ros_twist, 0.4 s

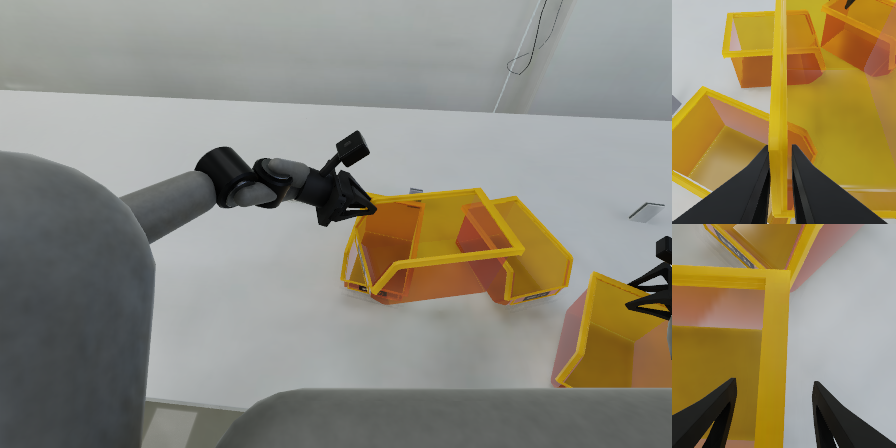R 411 -519 113, 35 51 -78, 83 -56 0, 50. L 491 1 275, 13 -85 -51, -99 -16 1, 13. Base. Camera 65 59 671, 70 0 -72, 0 -100 0

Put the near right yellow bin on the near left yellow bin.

right_twist: {linear: {x: 0.000, y: 0.000, z: 0.000}, angular: {x: 0.00, y: 0.00, z: 0.00}}
right_gripper: {position: 0.050}
left_twist: {linear: {x: 0.107, y: 0.043, z: -0.001}, angular: {x: 0.00, y: 0.00, z: 0.00}}
left_gripper: {position: 0.000}
cmd_vel: {linear: {x: 0.000, y: 0.000}, angular: {z: 0.000}}
